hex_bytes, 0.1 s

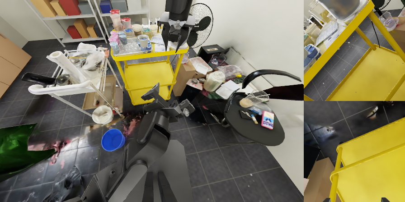R 77 202 345, -1 100 0, -97 -1 23, 35. L 54 277 179, 31 16 94, 71 62 -34, 99. Base. Camera 408, 0 88 48, 100 0 0

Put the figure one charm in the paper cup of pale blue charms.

800800800800800800A6180080080080080080002083F807800
